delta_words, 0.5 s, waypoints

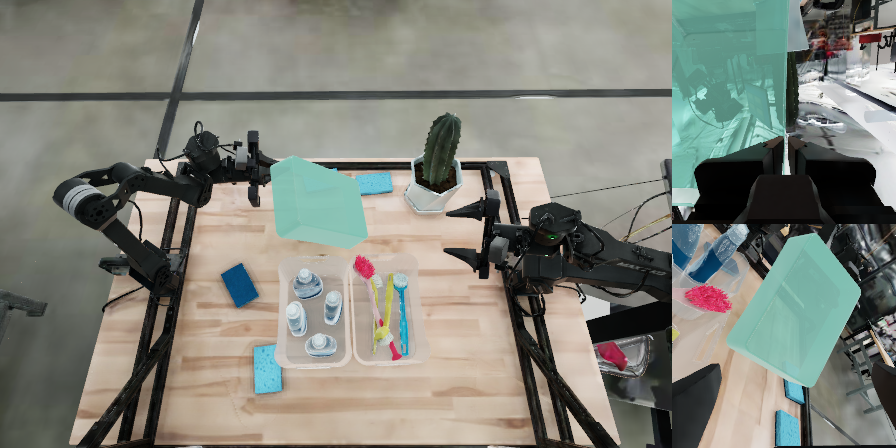R 237 705 309, -95 25 21, -6 -77 64, 79. L -126 729 491, 100 0 6, -6 -11 99, 2. Camera 928, -1 91 42, 100 1 0

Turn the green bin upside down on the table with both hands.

R right 12 down 13 near 9 tipnear 7 cw 1 tipright 1 open 1 L right 4 down 43 away 3 tipnear 5 cw 2 tipleft 3 close 2
